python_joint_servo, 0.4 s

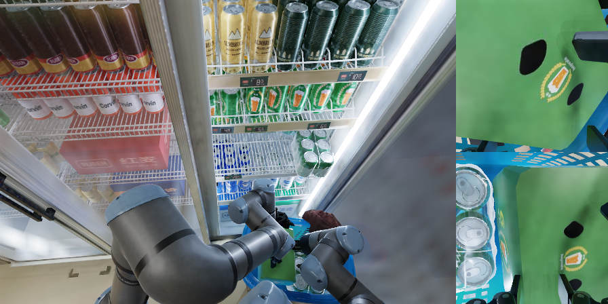R joints 42 -101 151 -133 -70 140, 326 -244 -66, 18 30 -94, 15 93 33, 41. L joints 39 -63 111 -114 -120 14, 286 -143 -87, -62 -5 -79, -66 -51 55, 88. Camera 73 2 890, 60 0 -80, -1 -100 0
right.servo_j([0.725, -1.771, 2.634, -2.324, -1.230, 2.449])
right.gripper.move(0.041)
left.servo_j([0.688, -1.093, 1.929, -1.987, -2.101, 0.240])
left.gripper.move(0.088)

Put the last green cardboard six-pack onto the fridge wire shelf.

right.servo_j([0.724, -1.830, 2.606, -2.216, -1.220, 2.444])
right.gripper.move(0.040)
left.servo_j([0.701, -1.124, 1.913, -1.962, -2.157, 0.249])
left.gripper.move(0.087)
